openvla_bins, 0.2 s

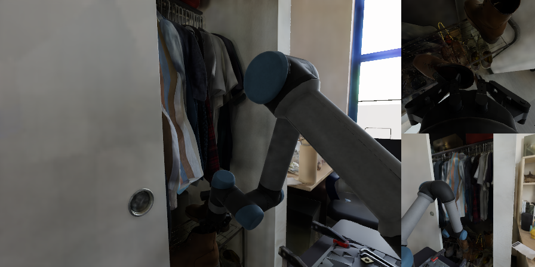R 49 400 797, -10 86 50, 96 -6 29, 38. Camera 395, -3 -99 -11

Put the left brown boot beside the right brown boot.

128 128 128 128 127 128 1
